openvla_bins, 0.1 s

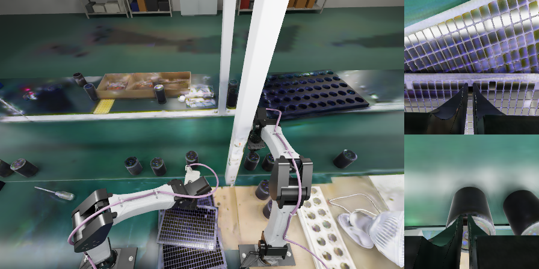R 252 76 895, 2 30 95, 100 -2 -2, 5. L -53 313 791, 7 28 96, 99 9 -10, 5. Camera 852, -1 -62 -78

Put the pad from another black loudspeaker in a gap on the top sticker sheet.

128 128 128 128 128 128 2 128 129 129 127 127 129 4
